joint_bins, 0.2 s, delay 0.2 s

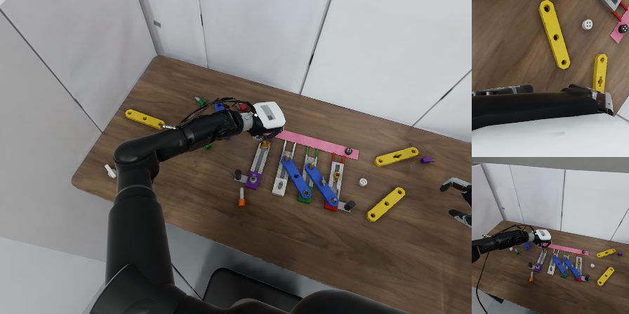R joints -67 -82 118 -11 -1 7 -43, 419 -349 136, 15 32 -94, 79 53 31, 47, tips -48 125 171, -44 187 168, -39 122 101, -55 121 97, -76 122 92. L joints -50 42 -62 15 35 -2 -17, 513 142 42, -1 1 -100, 55 -84 -1, 1, tips 25 147 169, 24 163 169, 27 120 107, 46 120 106, 67 124 106. Camera 56 99 807, 42 13 -90, 31 -95 0

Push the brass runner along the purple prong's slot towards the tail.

128 128 128 128 128 128 128 120 128 128 128 128 128 128 128 128 128 128 128 128 128 128 128 130 126 126 133 130 127 132 0 128 128 128 128 128 128 128 128 128 128 128 128 128 128 128
